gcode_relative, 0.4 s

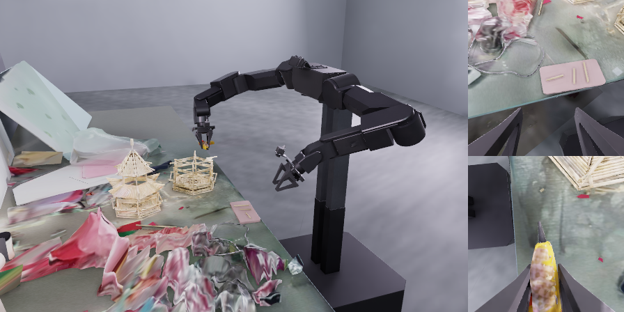R 423 -264 102, 4 38 -92, 100 -10 0, 28. L 339 346 142, 71 -20 -67, -28 -96 0, 58. Camera 997 1682 791, -33 -88 -34, -94 35 0

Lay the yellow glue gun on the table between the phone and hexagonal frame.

T1 G91 G1 X-8.9 Y110.8 Z40.8 A0.0 B-0.1 C-9.8 S8.9
T2 G91 G1 X0.0 Y0.0 Z0.0 A0.0 B0.0 C0.0 S59.3
